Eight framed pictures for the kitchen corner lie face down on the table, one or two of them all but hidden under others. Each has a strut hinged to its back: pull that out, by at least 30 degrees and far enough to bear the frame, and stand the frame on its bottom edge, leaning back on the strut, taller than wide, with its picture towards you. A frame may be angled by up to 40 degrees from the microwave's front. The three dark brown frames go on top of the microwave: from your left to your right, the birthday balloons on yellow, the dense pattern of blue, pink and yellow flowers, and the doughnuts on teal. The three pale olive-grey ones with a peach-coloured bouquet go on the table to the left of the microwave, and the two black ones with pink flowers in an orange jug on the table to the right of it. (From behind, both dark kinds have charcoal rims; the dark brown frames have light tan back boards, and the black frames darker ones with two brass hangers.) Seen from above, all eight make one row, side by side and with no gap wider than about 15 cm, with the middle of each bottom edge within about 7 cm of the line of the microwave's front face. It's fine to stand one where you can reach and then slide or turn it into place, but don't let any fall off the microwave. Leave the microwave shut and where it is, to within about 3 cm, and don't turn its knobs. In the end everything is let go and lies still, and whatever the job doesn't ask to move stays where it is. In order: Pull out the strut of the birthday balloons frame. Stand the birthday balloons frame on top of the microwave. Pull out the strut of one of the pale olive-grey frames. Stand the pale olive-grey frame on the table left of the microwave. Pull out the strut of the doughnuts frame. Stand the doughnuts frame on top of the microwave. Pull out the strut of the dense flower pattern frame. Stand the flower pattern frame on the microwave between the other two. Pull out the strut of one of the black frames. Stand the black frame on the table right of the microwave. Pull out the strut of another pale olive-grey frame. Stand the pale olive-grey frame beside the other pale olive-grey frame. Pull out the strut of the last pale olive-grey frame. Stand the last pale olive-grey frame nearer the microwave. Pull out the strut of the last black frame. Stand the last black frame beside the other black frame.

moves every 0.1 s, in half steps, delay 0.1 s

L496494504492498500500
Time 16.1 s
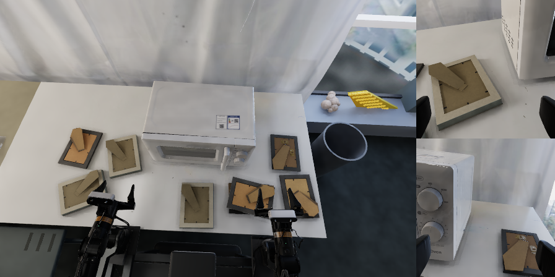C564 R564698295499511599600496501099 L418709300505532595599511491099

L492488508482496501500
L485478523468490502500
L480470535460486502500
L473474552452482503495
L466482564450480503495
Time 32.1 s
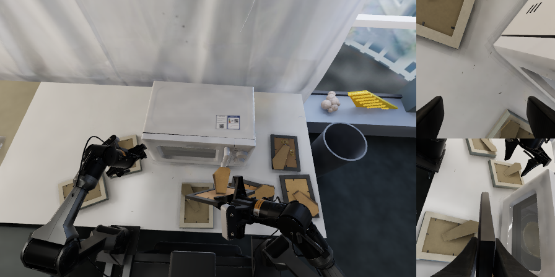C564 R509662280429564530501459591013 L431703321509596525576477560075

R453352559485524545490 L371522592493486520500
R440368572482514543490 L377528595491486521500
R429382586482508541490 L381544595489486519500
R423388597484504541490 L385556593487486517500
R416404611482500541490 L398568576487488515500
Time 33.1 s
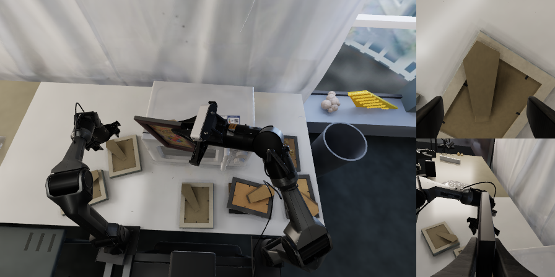C564 R479623320408526528527494596013 L394724351489599510568500574075

R444518645472496538490 L486502507
R454534645470498536490 L488498507
R470548632470498534490 L488498505
R483556621468498532490 L492500504
R495548592473498526490 L494500502
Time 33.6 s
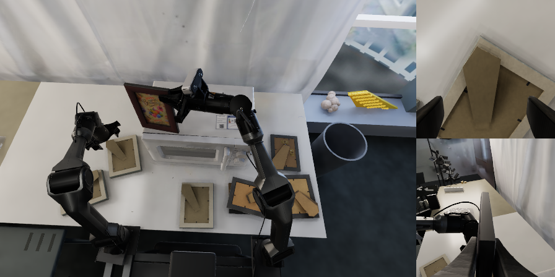C564 R466634350403511523524521595013 L393724352488599511568501573075

R502536570479500521490 L498500500
R506510536487500515490
R507488510495500510490
R508476496500498508490
R508472492502498508490
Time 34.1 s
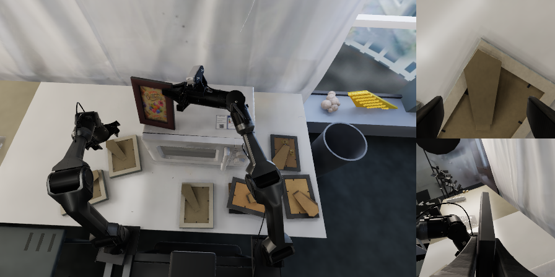C564 R465645362403505522523535591013 L392724352487599511568501574075

R508474492502498506490
R508476494
R506480494
R504488494
R502496496
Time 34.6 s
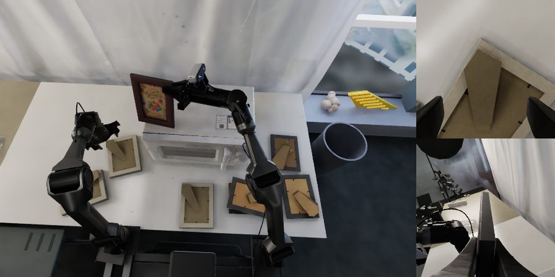C564 R466641362403503522522534591013 L392724352487599511568501574075

hold
hold
hold
hold
hold
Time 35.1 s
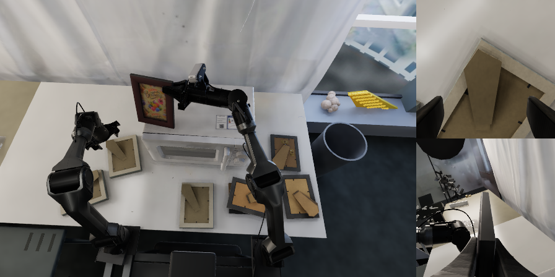C564 R466641362402502522521535591013 L392724352487599511568501574075

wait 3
R494510496
R488520495500502500490
R488530495
R486532497502504502490
R488528499
R490524499
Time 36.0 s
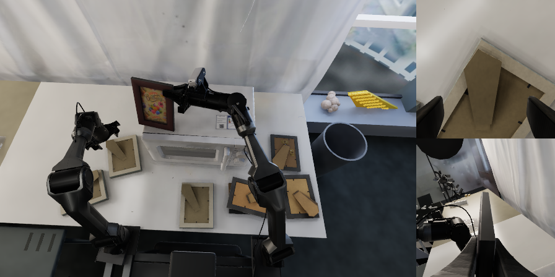C564 R466645361403502523522536591013 L392724352487599511568501574075

R492520498
R494520498504500500490
R494516498
R494516500
R494514500500500498540
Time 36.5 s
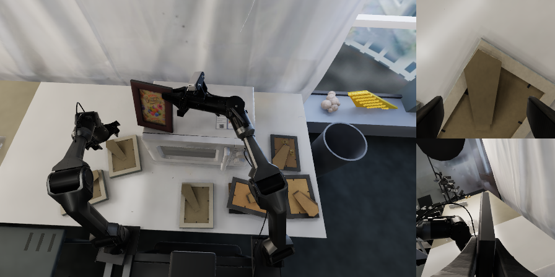C564 R465647360403501522521534591013 L392724352487599511568501574075

R494514500500502498540
R494514502500502498536
R494520502500500496516
R494524504
R494520502
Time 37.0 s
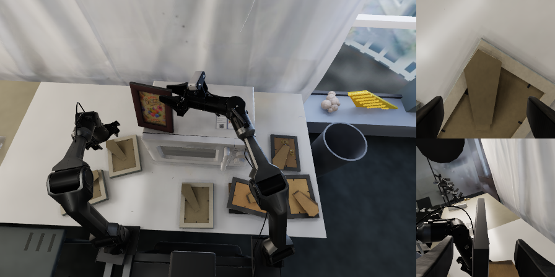C564 R465645360403499523522534592057 L392724352487599511568501574075

R494520502
R496516502
R498512502
R500506502
R526502495
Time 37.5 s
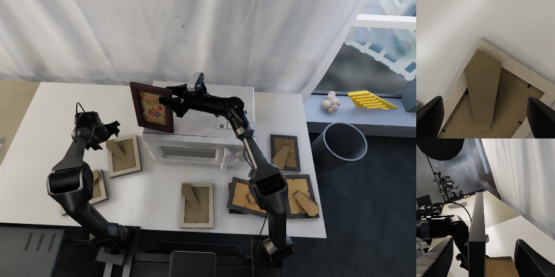C564 R464648360403501523522534591057 L392724352487599511568501574075

R549500487
R565494484
R569482482
R547476485504500506500
R525478489502500506500
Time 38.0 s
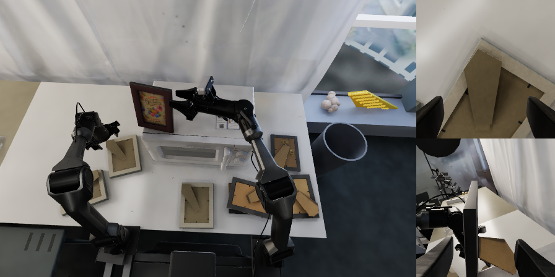C564 R473651359403503524523535591057 L392724352487599511568501574075

R512482491
R508482494
R508482494
R506482494
R506484496
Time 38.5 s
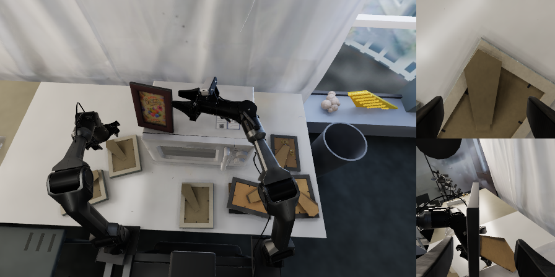C564 R475650358403502524523535591057 L392724352487599511568501574075

R504490498
R504496500
R502498500
hold
hold
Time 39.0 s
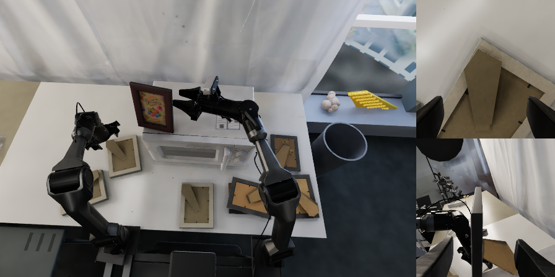C564 R476648358403500524523535591057 L392724352487599511568501574075

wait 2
L492530506502500502490
L487560511504498506490
L483580513504498508494
L481588513502498508500
L485572511
L489554511
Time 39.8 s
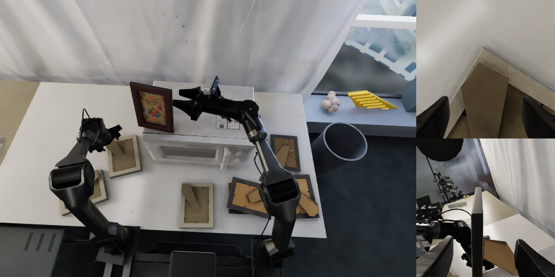C564 R476648358403500524523534591057 L390734353484598513567501574065

L492544508
L492542506
L494532502500500500460
L498520500500500500460
L500514500500500500460
